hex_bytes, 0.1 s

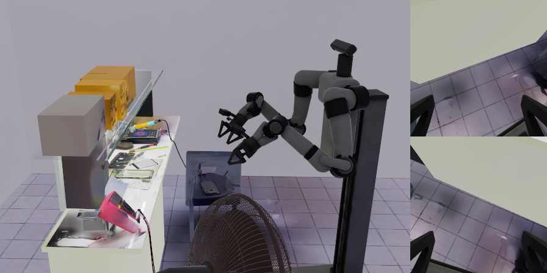R 89 717 1939, -64 72 -27, -39 -1 92, 89. L 120 715 1701, -66 69 28, 39 0 92, 89. Base. Camera 810, 0 34 94, 100 0 0

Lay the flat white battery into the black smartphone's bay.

80080080080080080002180080080080080080002683881B7FB
